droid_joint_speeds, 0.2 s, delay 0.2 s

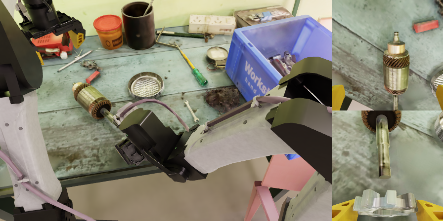R joints 62 97 38 19 17 9, 233 108 48, 60 51 -62, 69 -72 7, 56. L joints 10 125 133 -96 -3 -37, 405 309 188, 1 7 -100, 73 -68 -4, 94. Camera -79 2 561, 62 4 -79, 3 -100 -2

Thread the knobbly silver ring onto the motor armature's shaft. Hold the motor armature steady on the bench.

[0.00, 0.13, 0.02, 0.22, -0.03, -0.13, 0.84, 0.01, 0.02, 0.01, 0.00, 0.00, 0.00, 0.00]
